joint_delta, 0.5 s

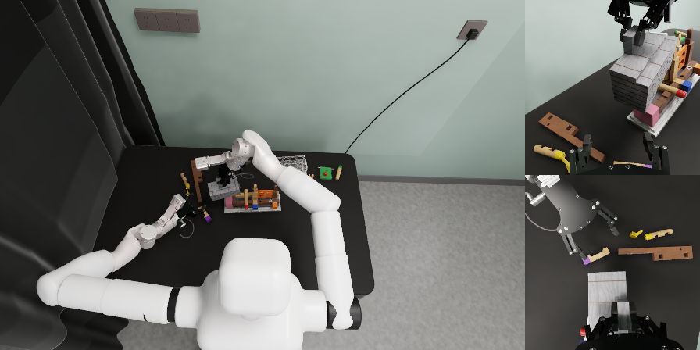R joints 102 -6 -106 -44 48 23 64, 508 154 238, 2 45 -89, 95 27 16, 14. L joints -78 83 119 -108 -58 -19 1, 454 254 141, 77 -55 -33, -62 -77 -16, 70. Camera -137 -11 1309, 53 0 -85, 3 -100 3

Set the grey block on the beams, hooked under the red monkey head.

R447529499543520500507486 L487524489471421564498501
